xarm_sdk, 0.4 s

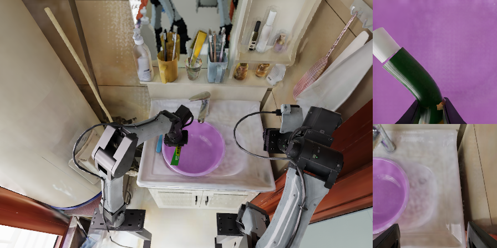R 209 -295 353, 70 -1 -72, 1 -100 2, 59. L 332 23 55, 15 -11 -98, -2 -99 11, 19. Camera -121 -35 873, 57 3 -82, 4 -100 -1
right.set_servo_cartesian([208.7, -294.7, 353.5, 178.6, -44.2, 1.4])
right.set_gripper_position(511)
left.set_servo_cartesian([331.8, 23.4, 55.5, 173.8, -8.5, -0.3])
left.set_gripper_position(168)

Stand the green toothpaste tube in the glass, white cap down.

right.set_servo_cartesian([211.5, -276.1, 352.8, 175.5, -50.5, 13.1])
right.set_gripper_position(517)
left.set_servo_cartesian([323.8, 36.7, 115.1, 167.0, -3.5, 4.1])
left.set_gripper_position(120)
